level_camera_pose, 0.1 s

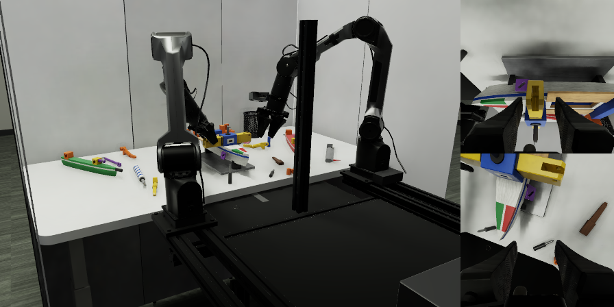R 114 324 1274, -30 95 -2, 68 23 70, 49. L -70 346 1291, 48 83 27, -50 0 87, 41. Camera 453, 0 29 96, 100 1 0
R529581568470595498568523570049 L483587573548583527450500587041

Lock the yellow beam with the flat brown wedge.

R539590579484598515590508542048 L482584572548584527452500588042
